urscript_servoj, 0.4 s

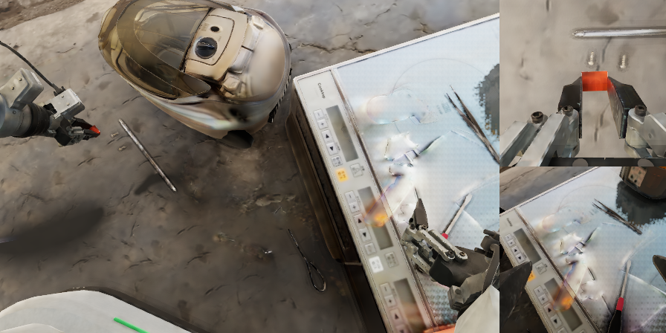R joints -42 -16 -41 141 84 10 33, 352 -320 382, 75 6 -66, 9 -100 0, 101. L joints 55 -23 26 -93 -56 31 -1, 333 344 74, 27 -15 -95, -50 -87 0, 21. Camera 217 -133 864, 20 15 -97, 36 -93 -7
servoj([-0.7405, -0.2725, -0.7105, 2.4526, 1.4693, 0.1675, 0.5743]) # right
rq_move(1) # right
servoj([0.9554, -0.4081, 0.4496, -1.6221, -0.9711, 0.5339, -0.0122]) # left
rq_move(203) # left

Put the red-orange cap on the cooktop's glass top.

servoj([0.9298, -0.4017, 0.4856, -1.6268, -0.9882, 0.5292, -0.0169]) # left
rq_move(255) # left
